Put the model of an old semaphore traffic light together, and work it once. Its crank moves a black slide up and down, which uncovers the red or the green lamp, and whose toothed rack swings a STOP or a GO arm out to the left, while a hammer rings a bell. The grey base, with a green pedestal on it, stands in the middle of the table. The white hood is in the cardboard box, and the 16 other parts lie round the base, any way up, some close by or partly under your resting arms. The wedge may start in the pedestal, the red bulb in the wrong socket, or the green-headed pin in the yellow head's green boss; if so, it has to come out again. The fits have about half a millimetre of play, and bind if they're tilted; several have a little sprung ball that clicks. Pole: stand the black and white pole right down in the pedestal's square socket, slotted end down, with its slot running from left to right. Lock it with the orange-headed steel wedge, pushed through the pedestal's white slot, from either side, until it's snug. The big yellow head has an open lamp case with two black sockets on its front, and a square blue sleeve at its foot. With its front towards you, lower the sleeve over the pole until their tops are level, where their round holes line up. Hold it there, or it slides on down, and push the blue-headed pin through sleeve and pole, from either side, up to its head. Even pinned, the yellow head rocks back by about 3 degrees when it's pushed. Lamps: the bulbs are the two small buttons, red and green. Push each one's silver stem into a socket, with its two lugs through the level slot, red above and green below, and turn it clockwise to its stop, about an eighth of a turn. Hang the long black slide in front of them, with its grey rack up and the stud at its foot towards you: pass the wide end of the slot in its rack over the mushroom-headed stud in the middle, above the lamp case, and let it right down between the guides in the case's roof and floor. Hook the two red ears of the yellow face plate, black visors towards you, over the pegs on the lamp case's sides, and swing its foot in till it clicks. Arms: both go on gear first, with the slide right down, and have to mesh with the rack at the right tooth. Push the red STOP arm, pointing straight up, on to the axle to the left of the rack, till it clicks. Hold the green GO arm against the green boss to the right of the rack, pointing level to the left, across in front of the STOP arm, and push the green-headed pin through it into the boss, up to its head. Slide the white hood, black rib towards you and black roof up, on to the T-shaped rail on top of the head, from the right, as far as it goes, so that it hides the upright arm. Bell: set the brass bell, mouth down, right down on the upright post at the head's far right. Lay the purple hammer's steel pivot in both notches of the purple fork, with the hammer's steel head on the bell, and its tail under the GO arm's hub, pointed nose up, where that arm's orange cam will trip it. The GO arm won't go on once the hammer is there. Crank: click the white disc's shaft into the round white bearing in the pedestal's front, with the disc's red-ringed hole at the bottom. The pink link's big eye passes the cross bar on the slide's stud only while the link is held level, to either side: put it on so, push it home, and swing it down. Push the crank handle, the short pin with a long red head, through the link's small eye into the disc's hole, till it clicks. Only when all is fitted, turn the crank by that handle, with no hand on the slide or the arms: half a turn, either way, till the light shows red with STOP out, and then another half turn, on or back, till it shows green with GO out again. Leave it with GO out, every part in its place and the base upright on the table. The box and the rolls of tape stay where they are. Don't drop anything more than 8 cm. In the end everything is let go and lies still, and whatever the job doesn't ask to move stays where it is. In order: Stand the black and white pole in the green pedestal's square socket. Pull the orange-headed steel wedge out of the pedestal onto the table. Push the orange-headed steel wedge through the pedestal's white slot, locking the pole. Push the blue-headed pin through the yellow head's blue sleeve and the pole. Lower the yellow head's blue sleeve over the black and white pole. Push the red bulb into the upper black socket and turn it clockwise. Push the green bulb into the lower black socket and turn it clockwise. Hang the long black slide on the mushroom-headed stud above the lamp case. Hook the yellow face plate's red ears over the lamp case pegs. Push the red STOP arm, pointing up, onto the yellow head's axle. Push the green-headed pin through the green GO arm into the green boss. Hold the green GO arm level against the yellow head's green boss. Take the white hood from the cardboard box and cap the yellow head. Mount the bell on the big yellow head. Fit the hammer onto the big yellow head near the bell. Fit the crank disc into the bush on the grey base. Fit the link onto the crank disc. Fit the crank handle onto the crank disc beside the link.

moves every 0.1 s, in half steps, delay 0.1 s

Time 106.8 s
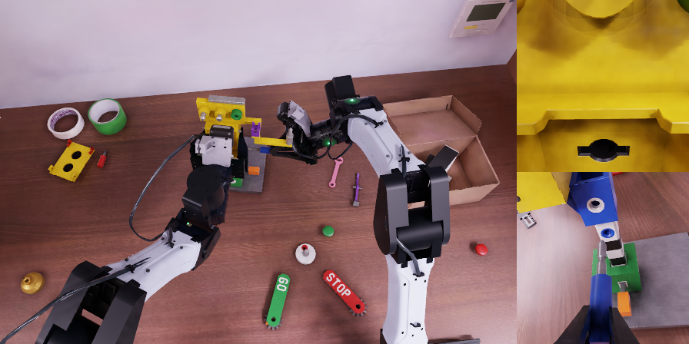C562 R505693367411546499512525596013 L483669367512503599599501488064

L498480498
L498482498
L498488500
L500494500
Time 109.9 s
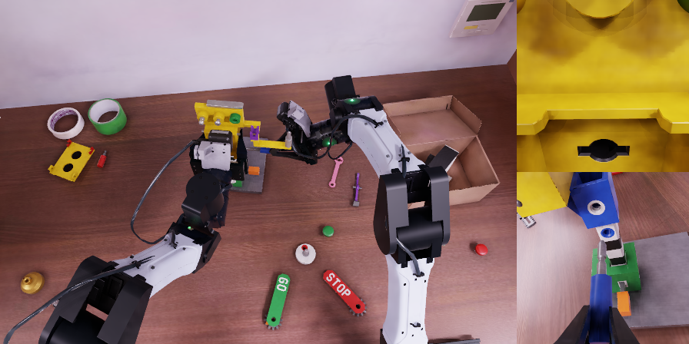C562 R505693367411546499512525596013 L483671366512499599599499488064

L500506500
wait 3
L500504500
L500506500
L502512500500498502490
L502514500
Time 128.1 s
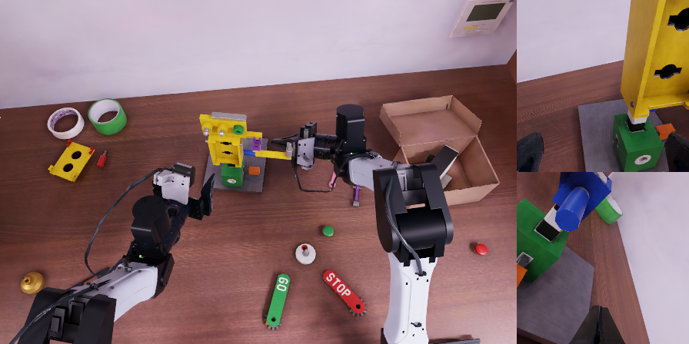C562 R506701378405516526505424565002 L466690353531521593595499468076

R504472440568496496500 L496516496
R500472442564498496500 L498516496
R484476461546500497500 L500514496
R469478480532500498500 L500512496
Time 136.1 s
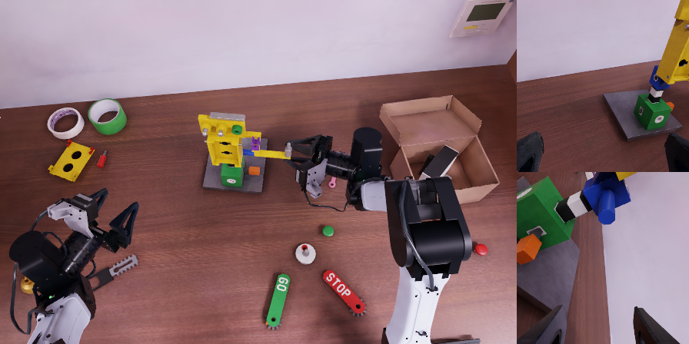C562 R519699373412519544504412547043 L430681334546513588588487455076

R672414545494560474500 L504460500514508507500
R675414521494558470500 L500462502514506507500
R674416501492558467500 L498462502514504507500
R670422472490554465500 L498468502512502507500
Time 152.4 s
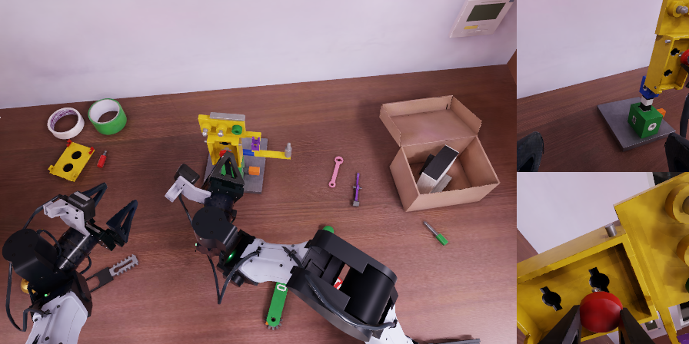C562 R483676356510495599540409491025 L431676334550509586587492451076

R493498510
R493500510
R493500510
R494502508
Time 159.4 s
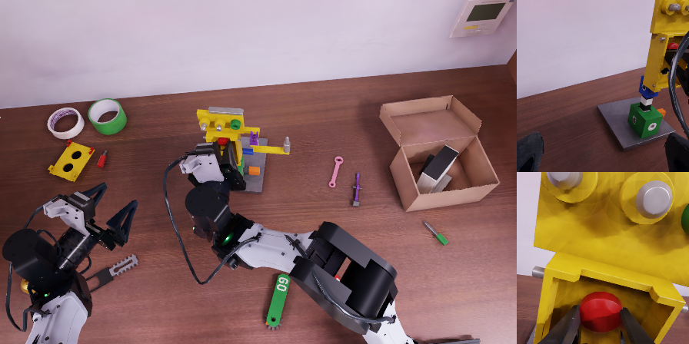C562 R481675363511499599595471489026 L431676334550508586587493451076

R504502504500502502508 L545522547504518498500
R506500504 L564524568506526496500
R506498504 L573526583506530494500
R506498504 L577528587506532494500
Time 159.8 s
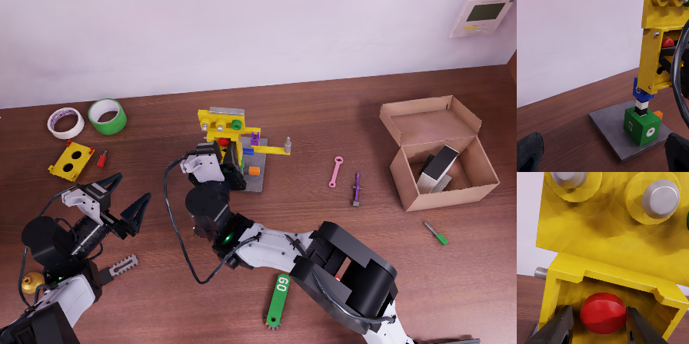C562 R481676363511500599595472490035 L439681344560504580580497440076

R502498496500502498500 L577528587506532494500
R499498488 L575528583504532494500
R497498476 L562520564502526494500
R496498464 L549512545502520494500
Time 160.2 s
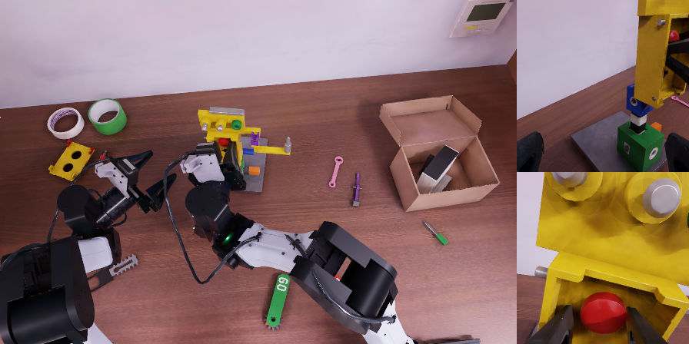C562 R481676363511500599595472490035 L450686358572500570570499428076

R497498448 L533502522502514496500
R494498432 L522500507500510498500
R503494426494498494510 L516498501498508498500
R511484427491496489510 L514498501500508498500
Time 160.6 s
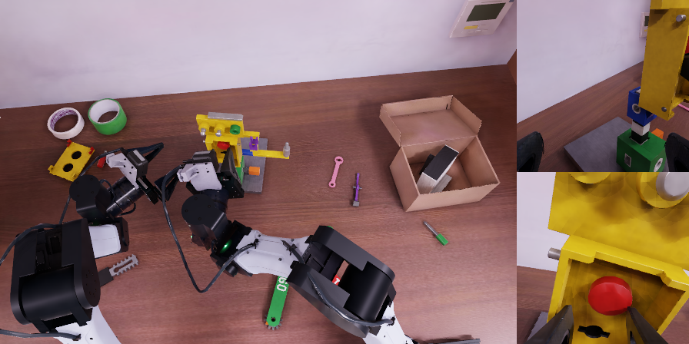C562 R479679357509502600594467492039 L452687361574499567567499426076

R532474438485494485505 L514498501500508498500
R545472449479492481500 L514498501500506498500
R557482447475490480500 L512500499
R558490443473488482500 L508500498
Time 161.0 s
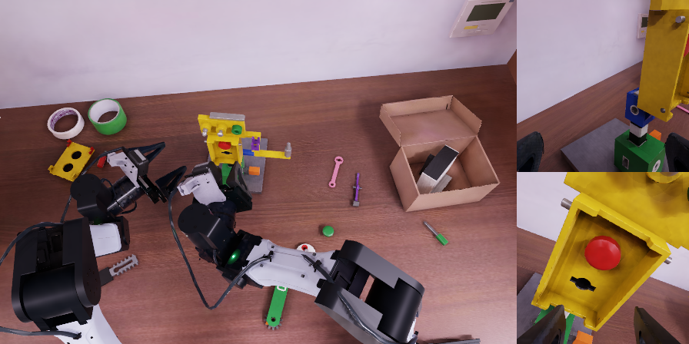C562 R484680351507514599587451500044 L453687361575498566566499425076

R568502438469490482500
R576508433467490482500
R587512427465494484500
R593514426465496484500
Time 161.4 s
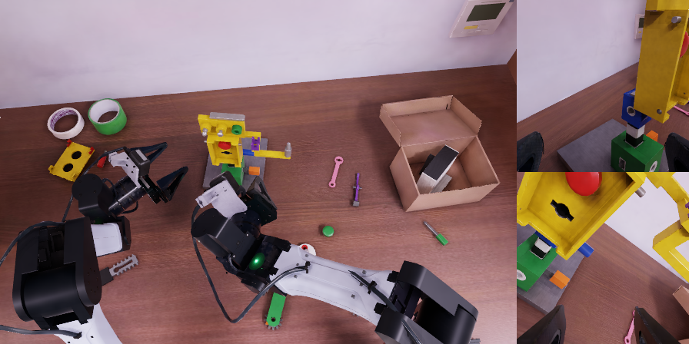C562 R499683339508538592574436521044 L454687361576498565565498424076

R591530448459498485500
R590544469451500485500
R584564497439498484500
R573570513431496490500
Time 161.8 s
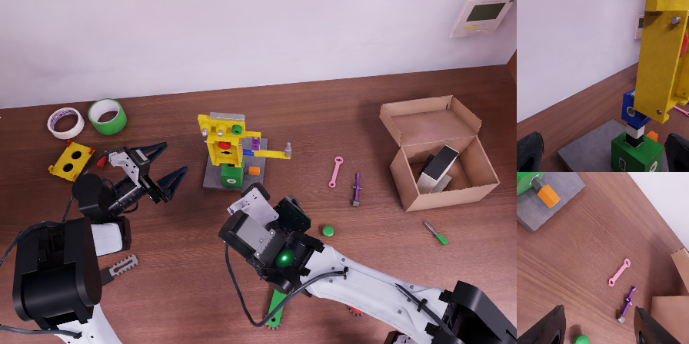C562 R517691333518563576565434539044 L454687361576498565565498424076

R561562516424492499500
R554566509420488505500
R547562493417486517500
R543552485418486529500
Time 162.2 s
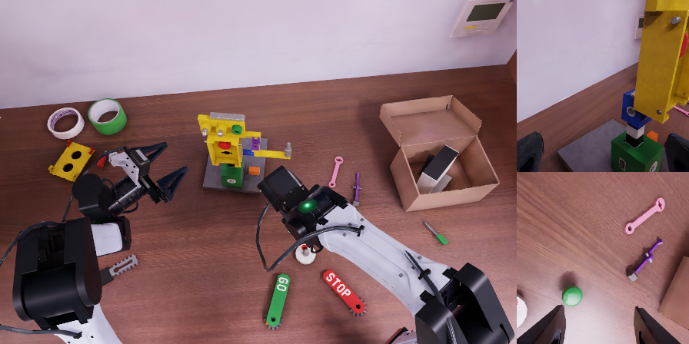C562 R531700335523586545567452557044 L454687361576498565565498424076

R529546482430488538500
R517544483441488542500
R499544486462486536500
R489542489478486527500
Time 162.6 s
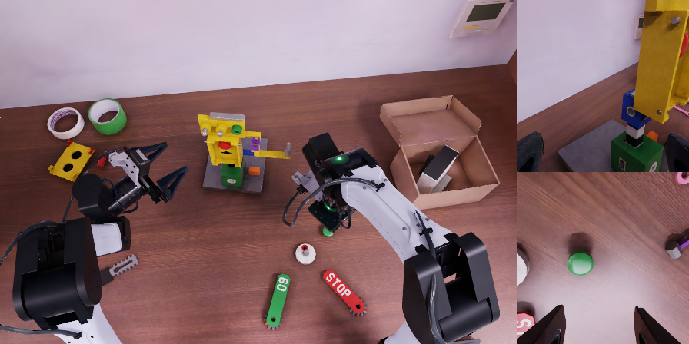C562 R541709333509599508574488566044 L454687361576498565565498424076

R483526491491486515500
R487518491496488508500
R493514490496490502500
R497514490496490500500
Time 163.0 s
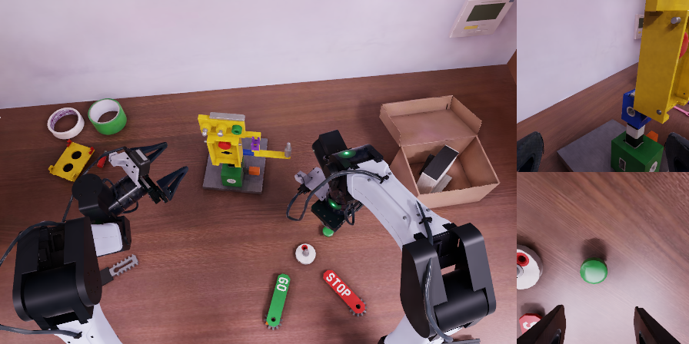C562 R540711333499600503573499568044 L454687361576498565565498424076

R499514490496492500500
R499514490498492498500
R501512490498492498500
R500510492498494498500
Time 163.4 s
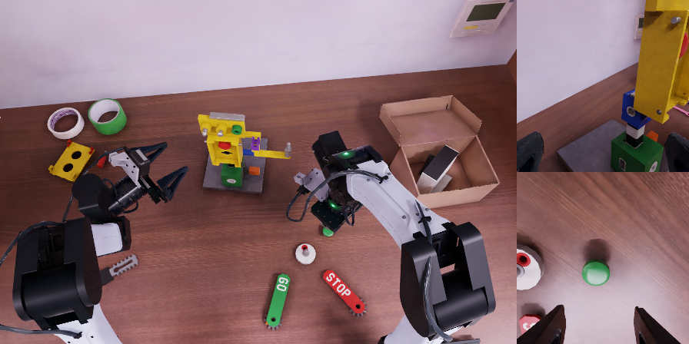C562 R540712332499600502572499570044 L454687361576498565565498424076

R500504496
hold
hold
hold
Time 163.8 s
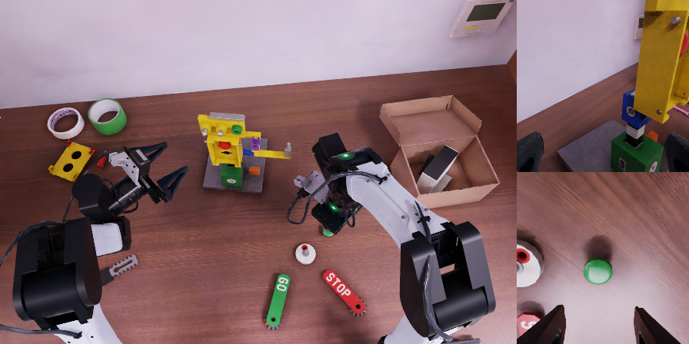C562 R540713331499600501571499571044 L454687361576498565565498424076

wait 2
R496514498
R490526493
R491536489
R491540489
R495526492
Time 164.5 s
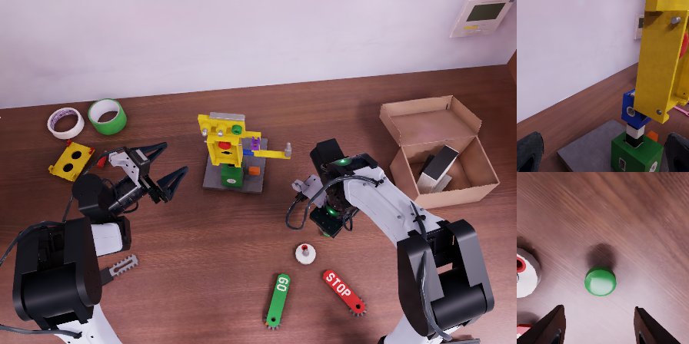C562 R539718331499600503570499572044 L454687361576498565565498424076

R496512494
R496502498
R496500500
R496508500
R496514500
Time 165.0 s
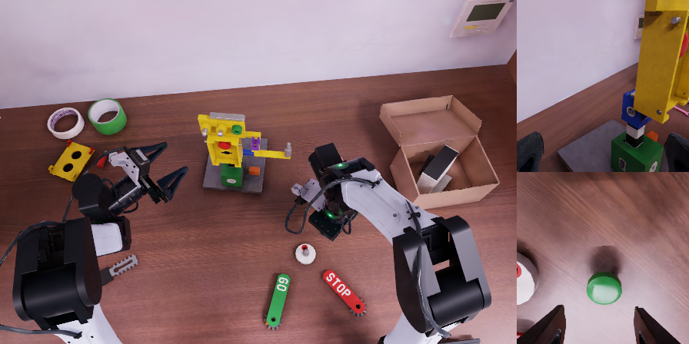C562 R539720331499600502570499571044 L454687361576498565565498424076

R498522498
R500524496
R500522496
R500518498
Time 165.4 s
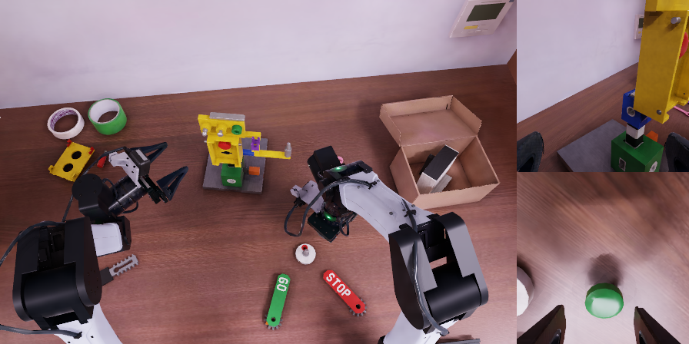C562 R538723331499600502570499571044 L454687361576498565565498424076

R498518498
R498518498
R500516496
R500508498
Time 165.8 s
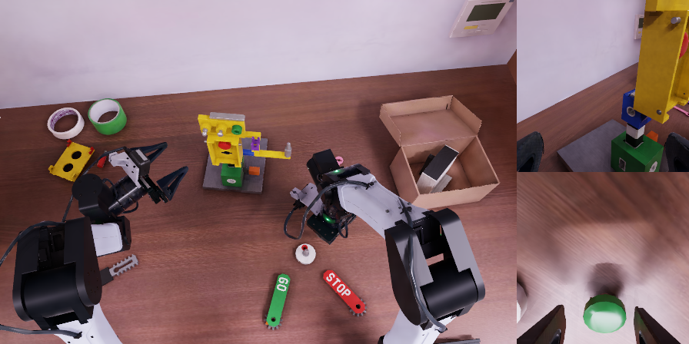C562 R538726330499600502570499571044 L454687361576498565565498424076

hold
hold
hold
R500502500498502500460
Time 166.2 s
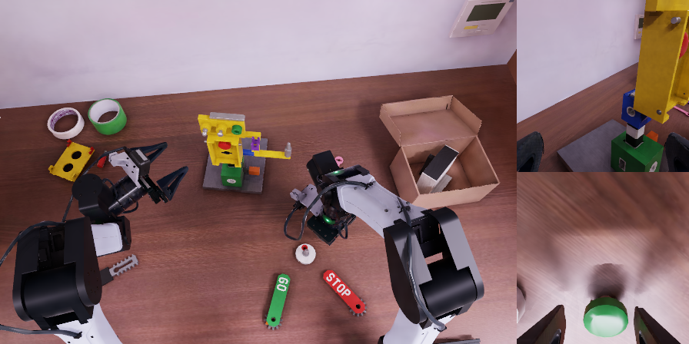C562 R538726330499600502570499571044 L454687361576498565565498424076

R500502500498502500460
R500500500500500500476
R500500500500500500476
R500500500500500500476
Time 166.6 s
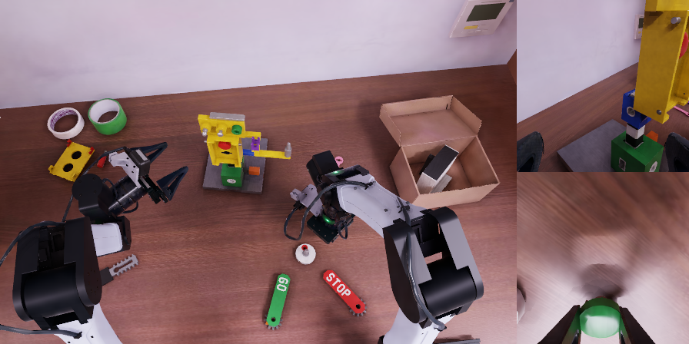C562 R538727330499600501571499571025 L454687361576498565565498424076

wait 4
R500494500
R500488500
R500472502
R498456504
R487436509510498505490
R479420515520498507490
R454412497537492514490
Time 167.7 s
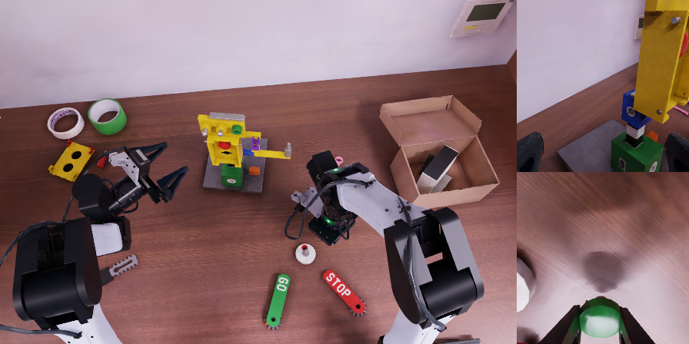C562 R539723327501600497570502571025 L454687361576498565565498424076

R433412486553490519490
R419440485563492516490
R418472495563500512490
R420498523564514504490
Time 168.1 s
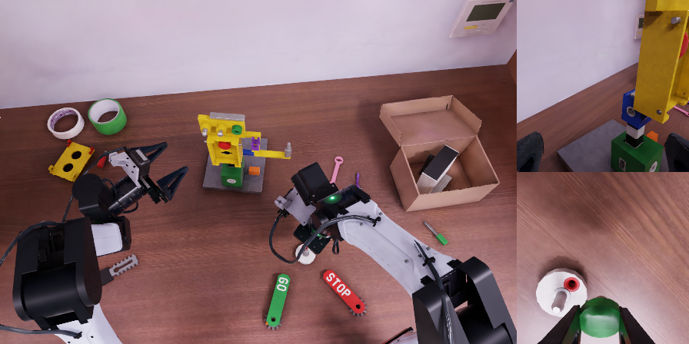C562 R523714326488595529564485576025 L454687361576498565565498424076

R427506546566526500490
R427500550568536506490
R434504538566542510490
R441496514563544520490
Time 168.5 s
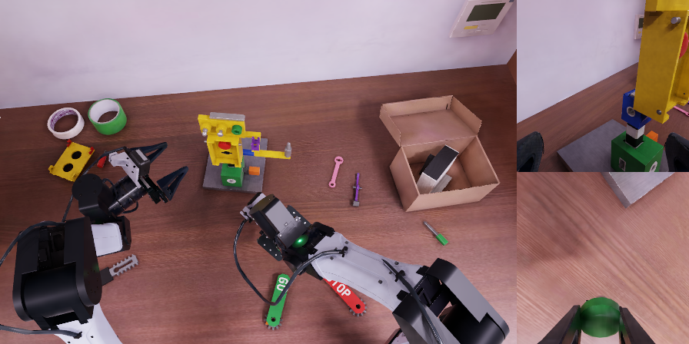C562 R503715333483576563571465561025 L454687361576498565565498424076

R444482505564546530490
R454464505560548540490
R461452512553550545490
R474434532547550553490
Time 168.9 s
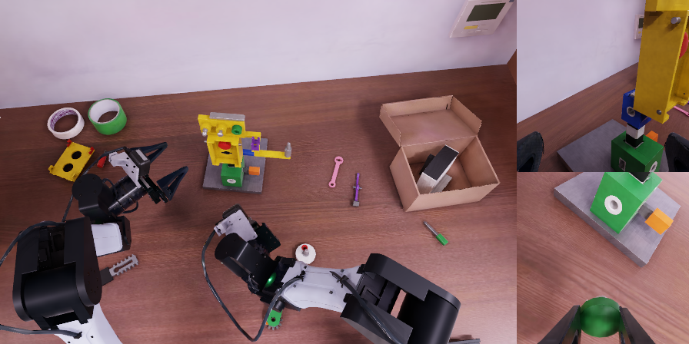C562 R488712333481548586587468537025 L454687361576498565565498424076

R475420549544550559490
R474406561542548565490
R470402558542546569490
R481410547538542570490
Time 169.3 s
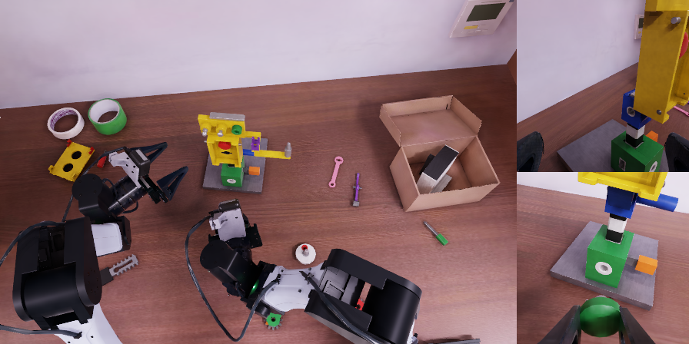C562 R481701341489521597599496512025 L454687361576498565565498424076

R490420539534542568490
R502432536530540568490
R508438535528538568490
R514454539521532555490
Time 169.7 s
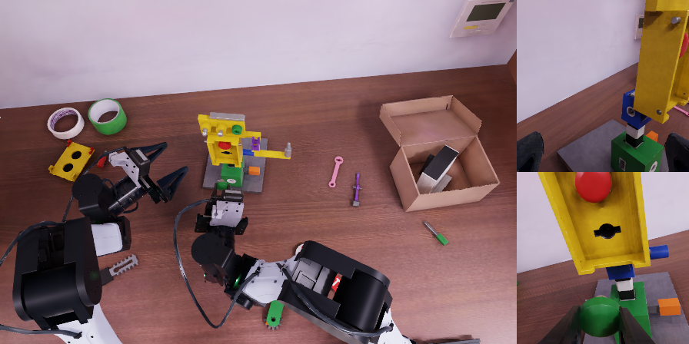C562 R478690347502501600594534498025 L454687361576498565565498424076

R517466545516526541490
R517474545508518527490
R521478547505514514490
R518480535503510510490
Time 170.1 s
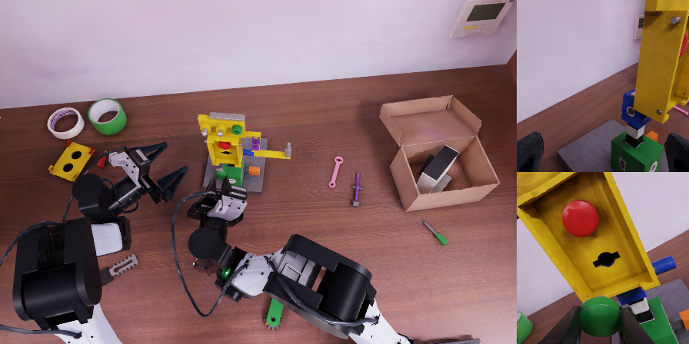C562 R479688352510497599588548492025 L454687361576498565565498424076

R511484523504506506490
R507486514502504504490
R505486514502504504490
R505484514504504504490
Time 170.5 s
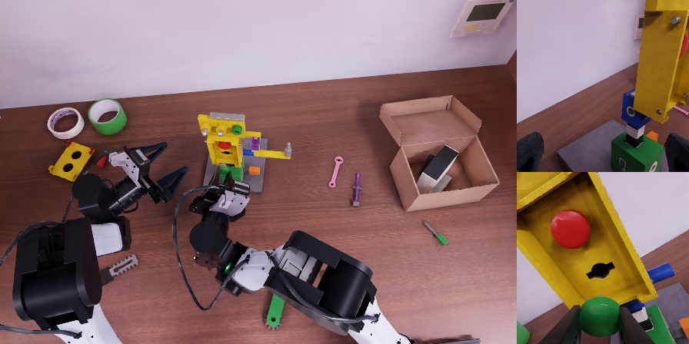C562 R480688353511497599587548491025 L454687361576498565565498424076

R505484514504504504490
R505486512
R505492508
R502496504
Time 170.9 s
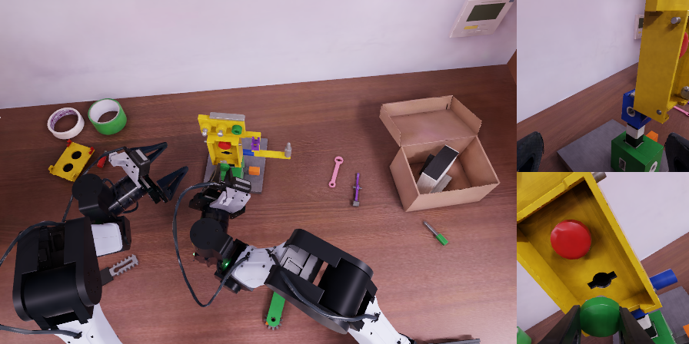C562 R480686355513496599586550491025 L454687361576498565565498424076

hold
hold
hold
hold
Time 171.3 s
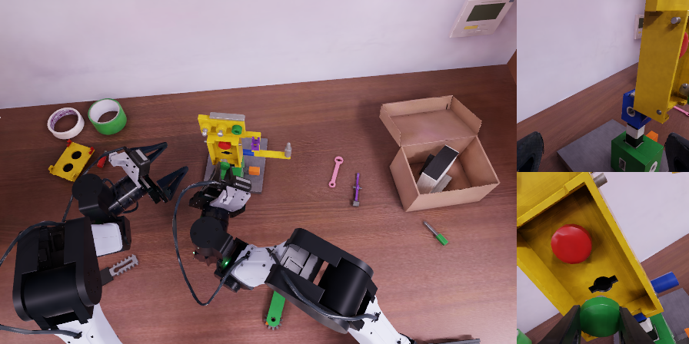C562 R480686355513496599586551491025 L454687361576498565565498424076

hold
R500500498499500490490
R498500496497500480490
R496500494495500458490
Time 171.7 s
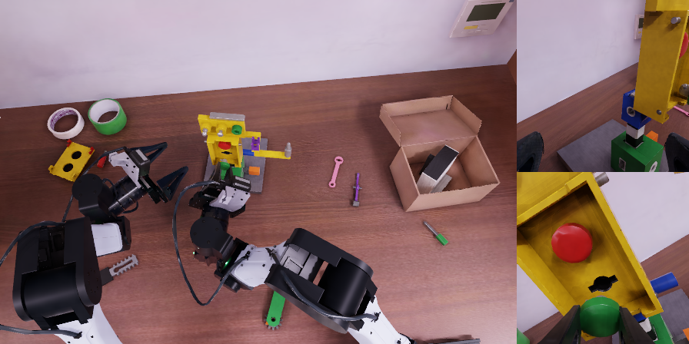C562 R480686355513496599588547490025 L454687361576498565565498424076

R495498492492500439490
R497498490491502423490
R497498490489502415490
R499498490489502411490
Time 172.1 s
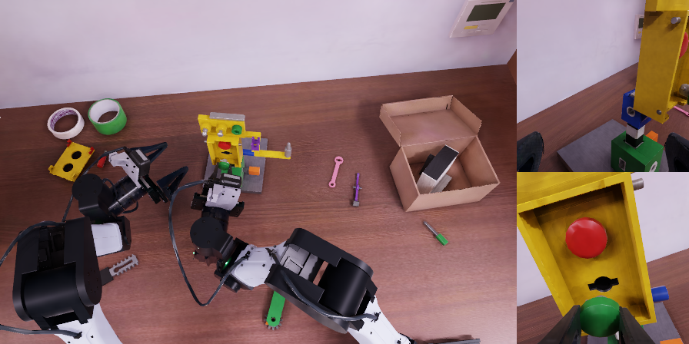C562 R480686355513495599598516488025 L454687361576498565565498424076

R499498490489502411490
R501498490491502425490
R501498490492500441490
R501498490494500462490
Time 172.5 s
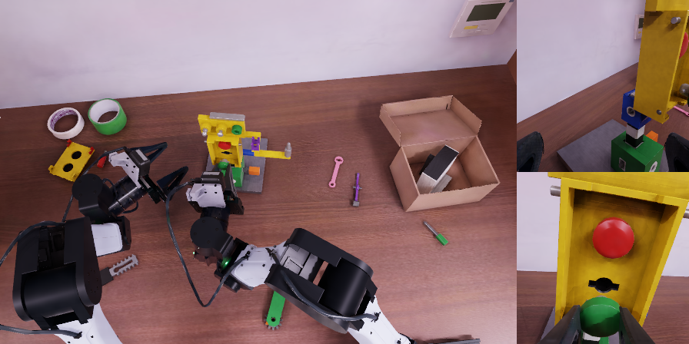C562 R480686355512495599597478487025 L454687361576498565565498424076

R501498490495500478490
R501498490499500490490
R501496490
R501496490
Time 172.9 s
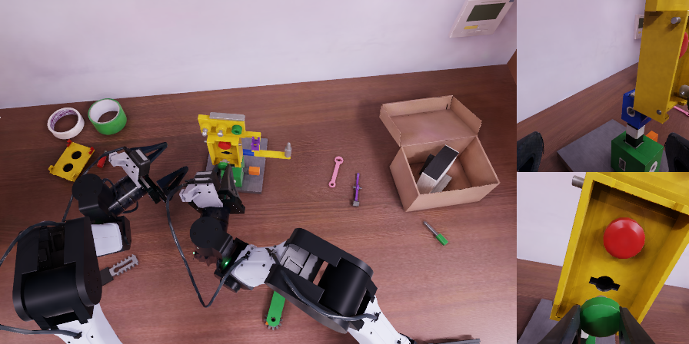C562 R480686355512495599594469487025 L454687361576498565565498424076

R501496490
R499496490
R499498490
R499498490
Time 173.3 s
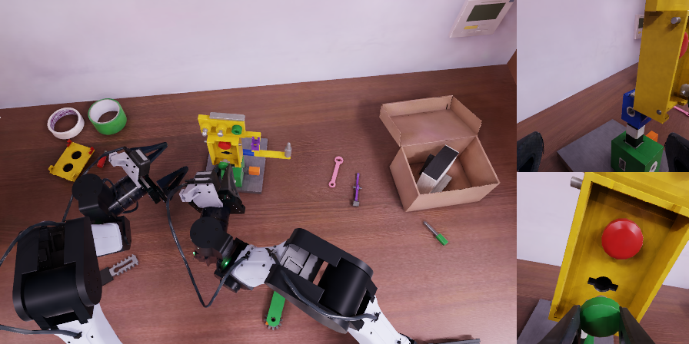C562 R480686354512495599594469487025 L454687361576498565565498424076

R500498492
R502494496
R502492498
R502490500
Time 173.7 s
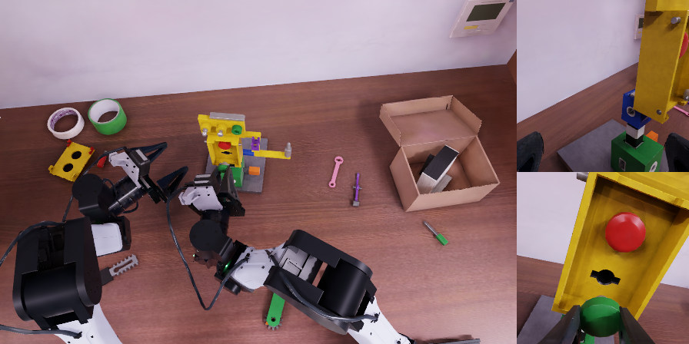C562 R480687354512496599594468488025 L454687361576498565565498424076

R500490500
R500490500
R500494500
R500496500
